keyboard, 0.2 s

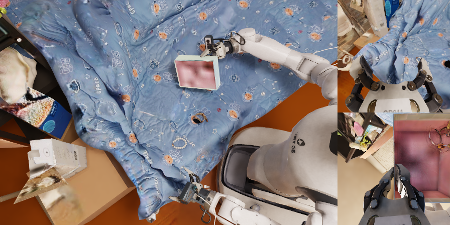R 150 1043 547, -92 -6 -39, 21 76 -61, 2. L 21 1053 -10, -85 29 45, 47 0 88, 126. Camera 1236, 0 97 26, 100 0 0

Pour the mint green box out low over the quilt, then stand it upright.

R> d4 f2 w5 k2 j1 x2
